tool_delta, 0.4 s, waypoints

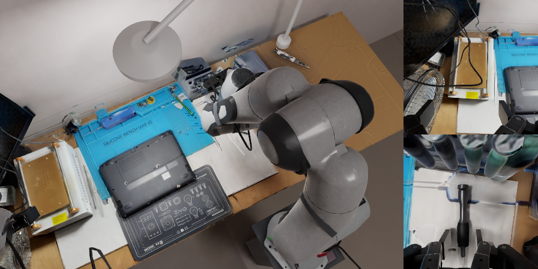R 81 1183 531, -10 98 17, 83 -1 55, 38. L -452 832 87, -19 89 41, 90 -2 44, 88. Camera 1201, 0 94 34, 100 0 0

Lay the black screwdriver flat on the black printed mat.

R502499506501499500500
